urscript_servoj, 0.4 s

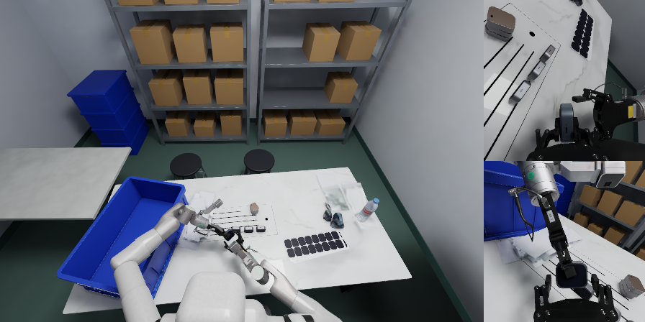R joints 7 36 -51 -118 16 20 -15, 416 -1 149, 79 56 -25, 61 -74 29, 69. L joints -77 41 90 -76 -82 48 -43, 442 24 149, -11 -76 -64, -73 -37 57, 22. Camera -48 -69 1257, 68 0 -73, -1 -100 -1
servoj([0.1195, 0.6281, -0.8839, -2.0549, 0.2715, 0.3479, -0.2669]) # right
rq_move(4) # right
servoj([-1.3381, 0.7092, 1.5762, -1.3266, -1.4296, 0.8426, -0.7477]) # left
rq_move(175) # left

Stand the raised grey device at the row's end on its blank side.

servoj([0.0479, 0.7168, -0.8636, -2.1426, 0.2784, 0.3308, -0.2920]) # right
rq_move(0) # right
servoj([-1.4284, 0.6062, 1.6863, -1.2282, -1.1297, 0.7269, -0.8782]) # left
rq_move(213) # left
